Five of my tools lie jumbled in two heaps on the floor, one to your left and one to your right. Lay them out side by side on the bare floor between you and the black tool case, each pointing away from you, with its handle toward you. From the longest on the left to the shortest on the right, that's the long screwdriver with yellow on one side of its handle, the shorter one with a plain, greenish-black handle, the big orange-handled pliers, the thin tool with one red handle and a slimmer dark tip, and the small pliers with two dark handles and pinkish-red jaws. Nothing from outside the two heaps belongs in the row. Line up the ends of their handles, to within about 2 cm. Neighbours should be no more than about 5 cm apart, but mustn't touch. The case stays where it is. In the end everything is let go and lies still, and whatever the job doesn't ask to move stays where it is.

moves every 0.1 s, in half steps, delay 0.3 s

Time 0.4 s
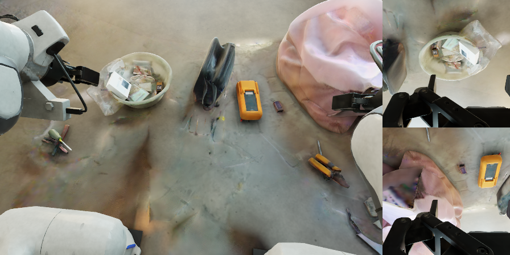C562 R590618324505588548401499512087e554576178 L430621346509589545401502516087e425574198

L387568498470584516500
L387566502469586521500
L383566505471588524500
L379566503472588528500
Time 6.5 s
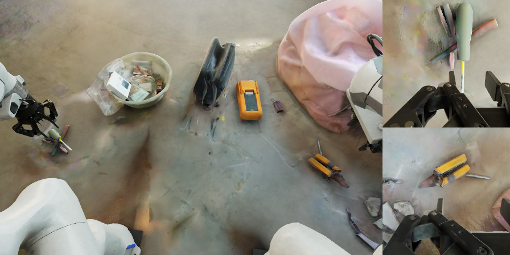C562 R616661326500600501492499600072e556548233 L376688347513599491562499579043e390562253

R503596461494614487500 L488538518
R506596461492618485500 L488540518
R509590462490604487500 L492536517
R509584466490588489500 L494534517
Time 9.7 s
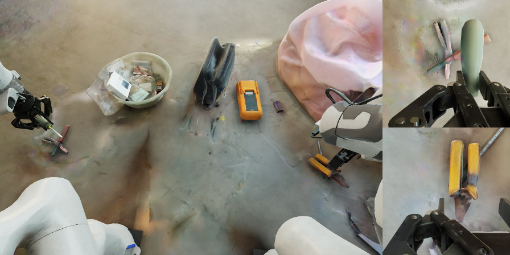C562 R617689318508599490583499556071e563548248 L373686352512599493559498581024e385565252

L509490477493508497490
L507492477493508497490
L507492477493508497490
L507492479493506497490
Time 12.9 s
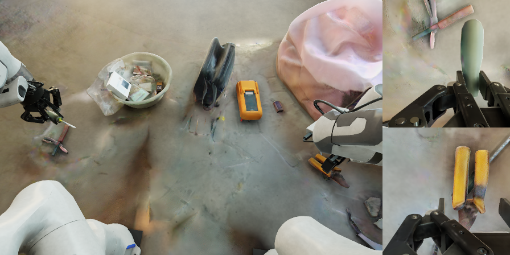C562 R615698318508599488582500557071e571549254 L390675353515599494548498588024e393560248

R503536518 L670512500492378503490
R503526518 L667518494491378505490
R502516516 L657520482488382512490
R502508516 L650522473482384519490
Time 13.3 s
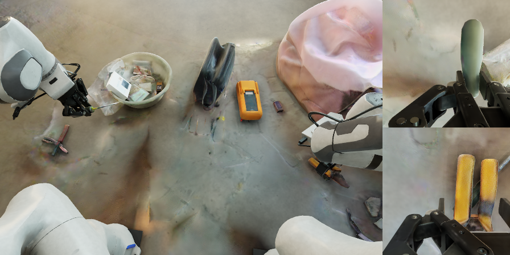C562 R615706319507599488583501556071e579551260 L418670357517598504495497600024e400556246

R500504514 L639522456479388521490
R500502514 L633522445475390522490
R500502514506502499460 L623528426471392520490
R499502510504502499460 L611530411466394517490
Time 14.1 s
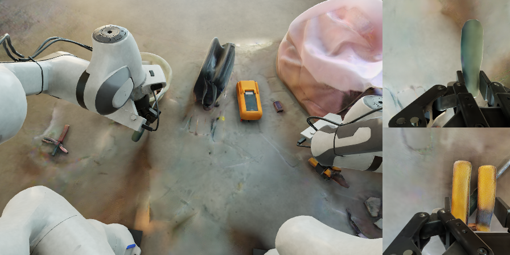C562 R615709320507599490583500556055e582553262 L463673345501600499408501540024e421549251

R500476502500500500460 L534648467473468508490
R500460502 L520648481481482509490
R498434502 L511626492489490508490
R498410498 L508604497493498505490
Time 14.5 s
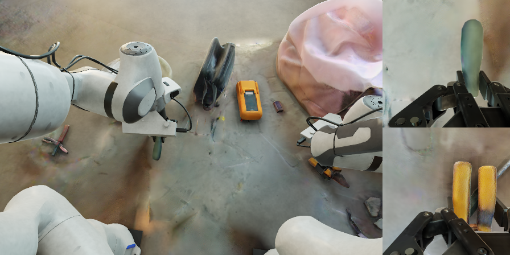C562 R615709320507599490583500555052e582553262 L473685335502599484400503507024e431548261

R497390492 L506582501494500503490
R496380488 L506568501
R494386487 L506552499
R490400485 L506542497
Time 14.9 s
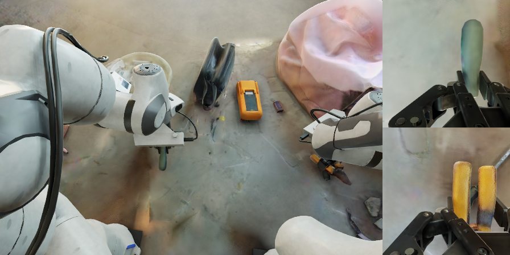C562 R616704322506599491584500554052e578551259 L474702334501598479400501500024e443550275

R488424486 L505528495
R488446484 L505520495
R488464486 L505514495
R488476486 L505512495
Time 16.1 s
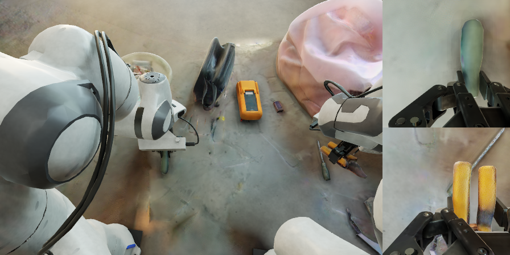C562 R615686322507599490584500555052e563548248 L474711334500597478400500501024e451553283

R498504498 L498496500
R500504502 L498496500
R502502502 L498496500
R503502504 L498496500
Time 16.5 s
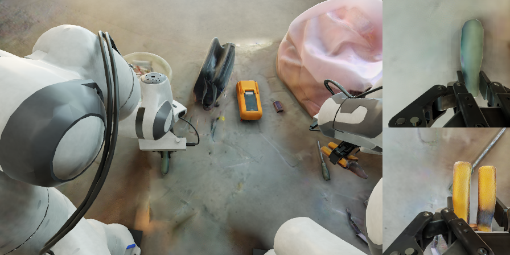C562 R615685321507599490583499555052e561548247 L475711334500597477400500501024e451553283

R503502504 L498496500
R503502504
R503502504
R503502504
R503502504
R495502507 L500496498500502500514
R487502510 L500496498500502500512
R457504522500492500490 L500496498500500500512
R430506532500484500490 L499498496500500500506
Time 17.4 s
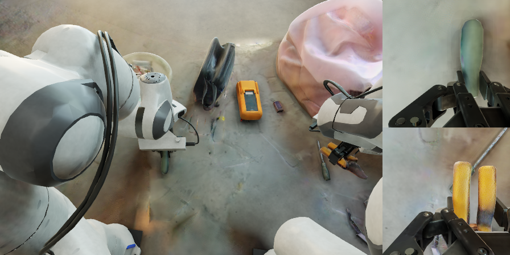C562 R615685320507599490583499555052e561548247 L474711334500597478400500501024e451553283

R393508544500458500490 L497492496
R368510549500436500490 L497486494
R355510547500408500490 L495462495
R355510543502390500490 L495438493
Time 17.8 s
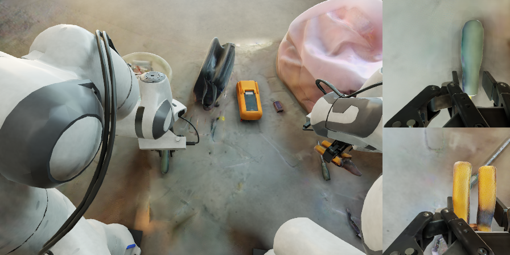C562 R609685323508599490580500560052e560548247 L475711334501598478400501501036e451553283

R359508534502380500490 L475412497498496502500
R363504528504376499490 L458394500500490502500
R363502520504376499490 L420402505500464502500
R363500516504374499490 L390416510500440502500
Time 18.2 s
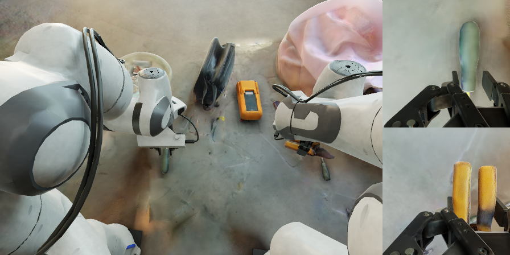C562 R587687331510599494545501589052e557548246 L474706335500597477400501503036e447551279

R362500508504374499490 L370442510500410502500
R361498504502376500490 L366464509500390502500
R364498495499378504490 L374482506503380506500
R365498491495380509490 L382492507505376507500
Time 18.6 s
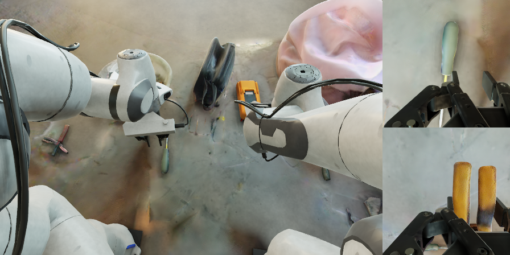C562 R565688335511599501482501598052e555548244 L464692338504597477401501486036e435548269

R369500486490384512490 L389500512508376513500
R373500486486386514490 L391504516508376515500
R366506485480390513490 L391506518507376517500
R360514484473392512490 L390506520507376519500
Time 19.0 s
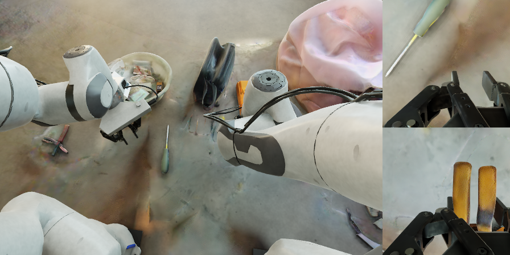C562 R543688334506600505428501569052e554548243 L445689340515597484426501433036e427548261

R354534482469412508490 L388506520505378520500
R350550483467432507490 L388506520503378520500
R377576487472458504490 L388506522499378520500
R404594494478476501490 L388508522495378521500
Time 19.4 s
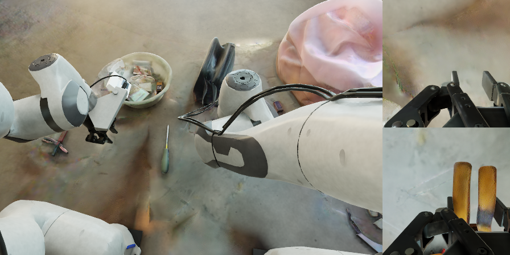C562 R524688331500600499402500520052e554549246 L428689342515599496478499402036e426548256

R446598502486490500490 L384512525493378519500
R471594508492498499490 L381516529490376518500
R486580512 L374518534490374514500
R492570513 L370520537490372512500
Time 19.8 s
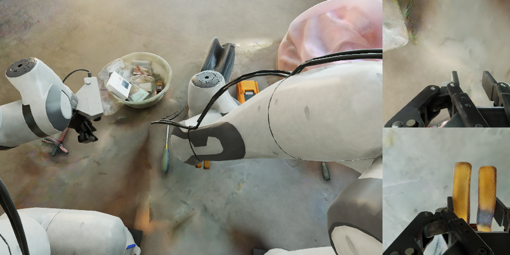C562 R506697327499599487400499496052e554551262 L413689344508600502539499408036e428548256

R494550513 L364522538491384509500
R493538511 L360524538491396507500
R493524511 L374524534493424505500
R495514511 L389524530492446503500
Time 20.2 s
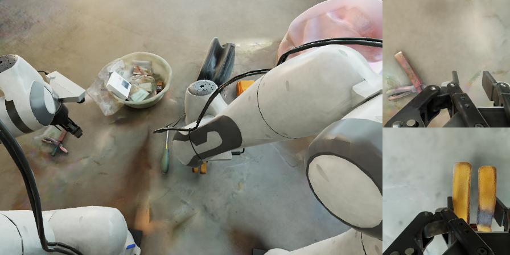C562 R504708327498599483400498496052e554556275 L396688347503600503586499448036e428548262

R495510511 L423524523494468501500
R497508510 L448522520494480501500
R499508508 L472520514494488499500
R499508508 L483516510494492499500
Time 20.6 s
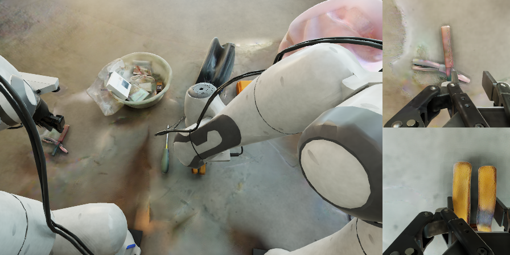C562 R504711327498599483400497496052e554558278 L378689350500600502598500482036e425549271

R499508506 L489514508496492499500
R499506504 L491514505496494501500
R498504502 L493514505496494501500
L493514505496494501500
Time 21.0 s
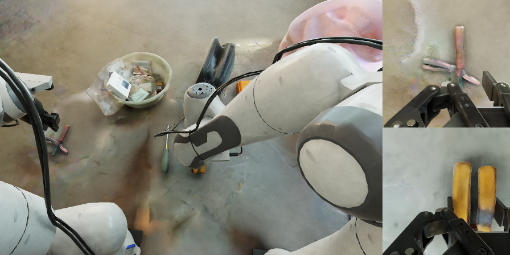C562 R504711328499599484400498496052e553558278 L374690351500600501599500486036e424550275

L493512505496494501500
L495510505
L497506505
hold
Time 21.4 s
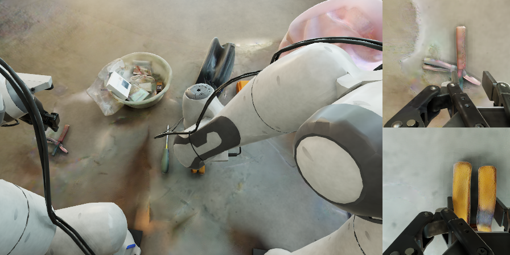C562 R503712328500599485400499496052e553559279 L374691351500600501599500487036e424550276

hold
hold
L502496498
L502498498
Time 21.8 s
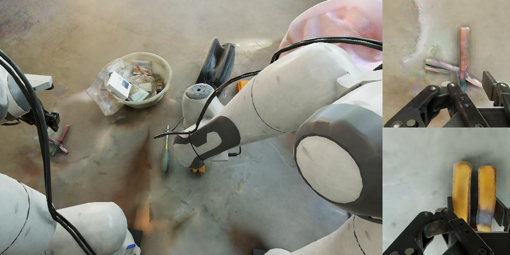C562 R503712328499599485400499496052e553559279 L373692352500600499599500489036e423551278

L504498497
L504498497
L504498497
L504498497
L504498497
R500498500500500500514 L504504501
R502498500500500500512 L505510505
R502498500500500500512 L504532514
R502498500500500500507 L503552520
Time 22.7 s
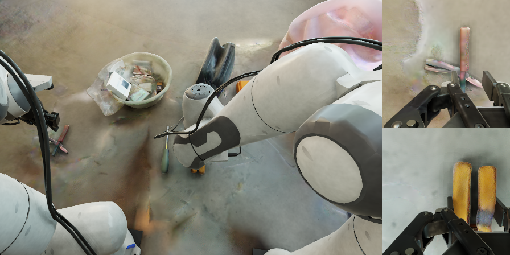C562 R503712328499599485400499496052e553559279 L373692352500600499599500489036e423551278

R502492498 L499572520
R502486498 L493586521
R501462496 L488584518
R503440493 L484576514501506504500
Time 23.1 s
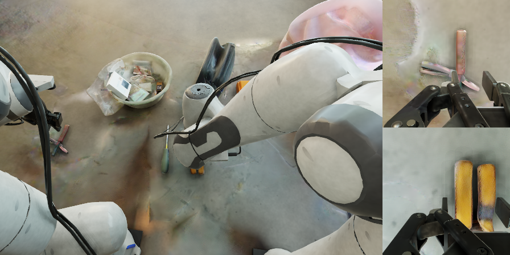C562 R503712329499599485400499496064e553559279 L375694353501600500600499491036e423552281

R521414493 L482564513501506504500
R544394494 L479554511503506504500
R587398498 L479542511503506504500
R623408501 L481534511503506504500
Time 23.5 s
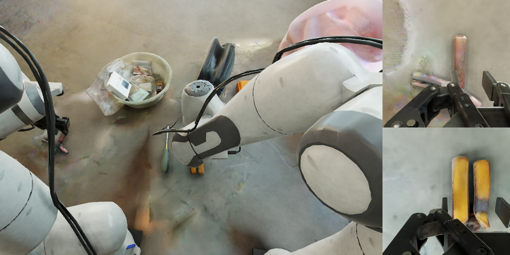C562 R503707330499599486400499497064e553557275 L376705354502600499600498491036e422555289

R658436500496500499482 L481524509503506504500
R678460501496502501482 L483516510503506504500
R684482502500504502484 L483512508503506504500
R684496500502504502494 L485512508503506504500
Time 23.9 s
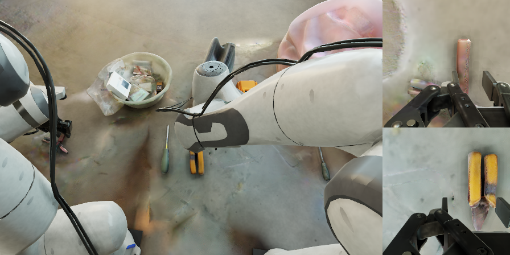C562 R513693333500599487400499497062e555551262 L376710354502600499600498491036e420558294

R679504493507504503500 L485512508503506504464
R676508491510502503500 L485512508503506504464
R677510483512502502500 L487512506500504502466
R678510475512502500500 L490510503500502502476
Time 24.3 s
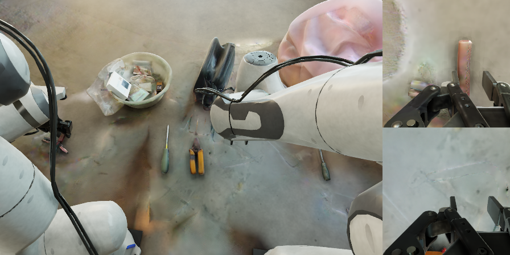C562 R541689336500599488400500501045e559549254 L375710355501600499600498491035e420558295

R678508462514500498500 L496502503500502500483
R675508455514500498500 L496498503500502500484
R672508443512500498500 L496482503500500500484
R669508435508500499500 L496466501
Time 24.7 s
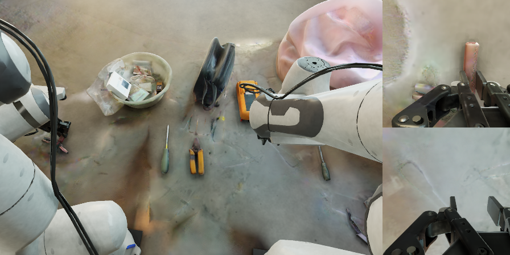C562 R568690336498600493400499505045e562548251 L374711355501600500599499489016e420558295

R656508433 L498440500
R644508433502498498500 L499418496
R613508443 L505394491
R590508451 L511382490
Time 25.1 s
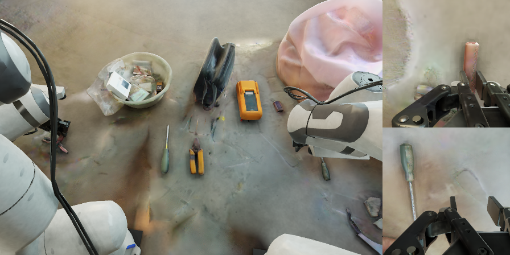C562 R595691329499600499400499507045e566548247 L373710356500600501599500489016e420558295

R558510465 L514388488
R537510477 L516400486
R520510485 L516426484
R513510490 L516448484
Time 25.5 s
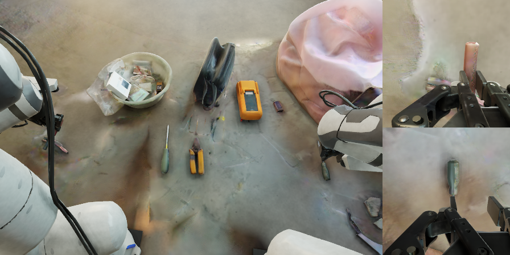C562 R612691321499600499400499508045e569548246 L372699357500600501599500487016e421555288

R509510493 L516468484
R509510493 L516480482494496501490
R509510493 L514484482494496501490
R509510493 L514484484496496501490
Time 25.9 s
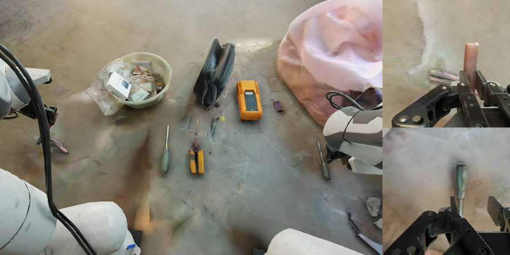C562 R615691320500600500400500508045e569548246 L372690358501600502599499487016e423552280

R507510493 L512484484
R505510493 L512484484
R503508495 L512484486
R502504498 L510488488
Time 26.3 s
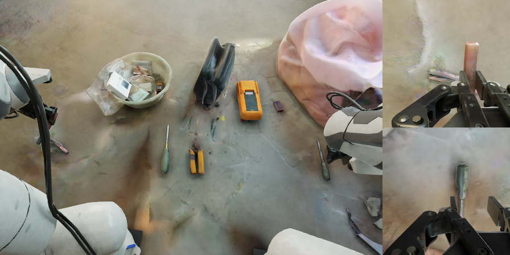C562 R615691319500600500400500507045e569548246 L372690357501600501599499487016e423551280

L509492491
L505498493
hold
hold
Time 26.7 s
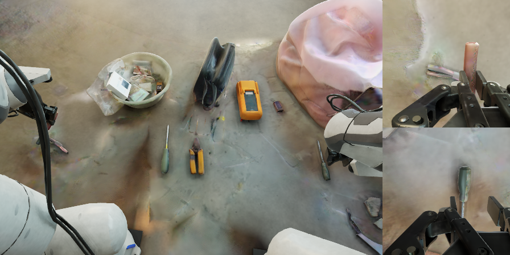C562 R616693319500600499400500506045e570548247 L373688356501600500599499489016e424551278

L496504503
L497502505
L497502505
L497502505
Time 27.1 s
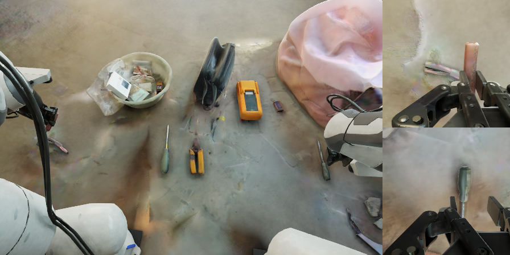C562 R616693319500600499400500506045e570548247 L374687355501600500599499489016e424550276

L497502505
L497502505
L497502505
R500504498 L503496506
R499512496 L509492505
R499532490 L537474505500506502490
R498554484 L561456505500508502490
R497574482 L605438501500526500490
R498584484 L641426496500540498490
R499578490 L668430488502566498490
R501572496 L682436484502588498490
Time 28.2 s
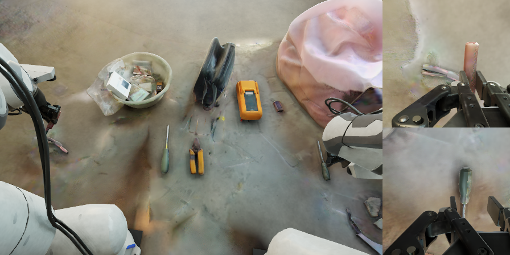C562 R616696318500600500400500506045e571548249 L378685357499600499599501486016e426550274

R502560498 L687454479502608498490
R502552500 L685468478500620498490
R502540502 L682482476500626498490
R503532504 L678490476498628498490
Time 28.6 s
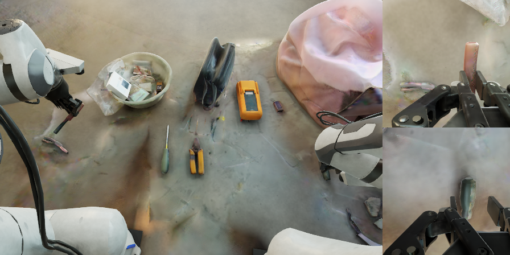C562 R615705316500600500400500506045e576550257 L402676359499600500589500454016e430548263

R503522506 L678494471498630498490
R503514508 L677496467498630498490
R503510508 L676496459497628496490
R503508506 L677496452497628494490
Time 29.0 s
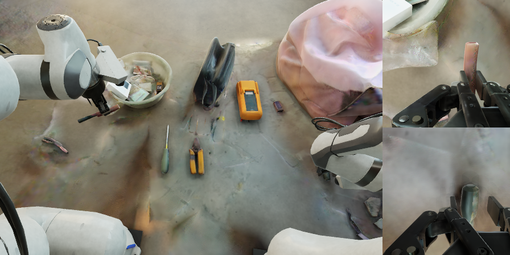C562 R615710315500600500400500506045e579552262 L430674358499600500546501411016e432548256

R503508506500500502460 L674494443497628494490
R503508504500500502460 L671494437497628494490
R501508504500502502460 L668494430495626493490
R501508504500502502468 L665496424493626491490
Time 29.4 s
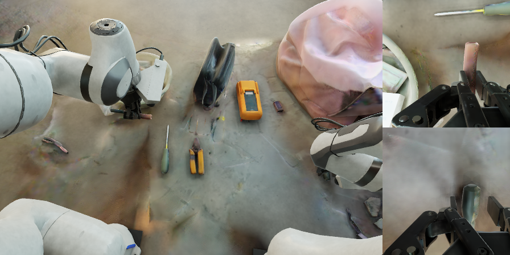C562 R616711316500600500400500506043e580552263 L458674354497600500482499402016e432548255

R498500502500500502476 L662504420491626491490
R498496502500500502476 L663512422489626492490
R498480502500500500476 L657538427487612494490
R498464502 L654564433485600494490
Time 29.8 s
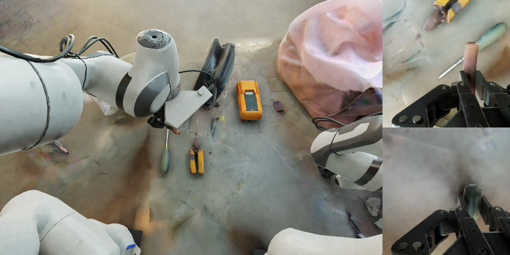C562 R616712316500600500400500506023e580553264 L483674343499600500426499433016e433547255

R496440501 L632604449483576496490
R495416497 L614636463485556496490
R493396495 L580648482488532498490
R493384491 L556648494490518497490
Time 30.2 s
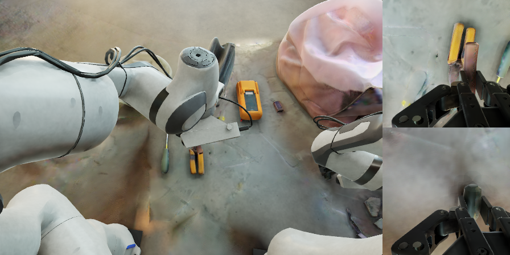C562 R617711317500600500400500506023e579552262 L505677331499600496402499482016e439548260

R492392487 L535624503492510497490
R492404485 L523602507493506495490
R491430481 L519576507495504495490
R493450481 L517562508497502494490
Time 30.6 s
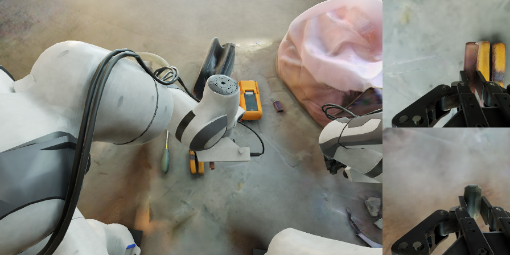C562 R617699318499600501400499505023e574549253 L516697326498600492400498499016e453551273

R493470481 L515544506
R493482479 L515534504
R493488479 L512522502
R495490480 L512512502
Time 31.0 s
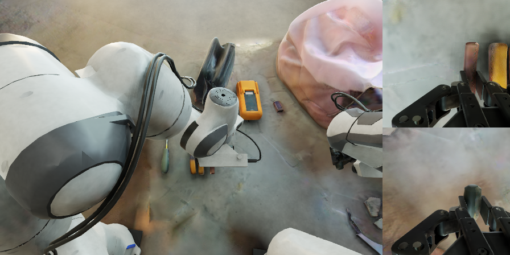C562 R617690319500600502400499505023e569548244 L516708327498600491400498501016e461555281

R495490480 L512508502
R495490480 L512506502
R496490484 L510506501
R494490489 L510506501
